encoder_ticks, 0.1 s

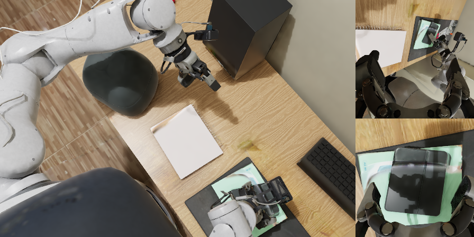R joints -81 -80 61 -115 -102 40 84, 405 -157 62, 55 -14 -82, -19 -98 3, 120. L joints 43 -36 -59 -95 -21 34 -71, 452 201 233, 17 -68 -71, 18 -68 71, 100. Camera 210 4 974, 16 21 -96, 80 -60 0
1131,1141,2748,735,884,2499,3007,120,2542,1639,1377,970,1808,2431,1238,100

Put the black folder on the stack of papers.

1125,1140,2749,746,893,2500,2987,120,2542,1639,1376,970,1808,2431,1239,100
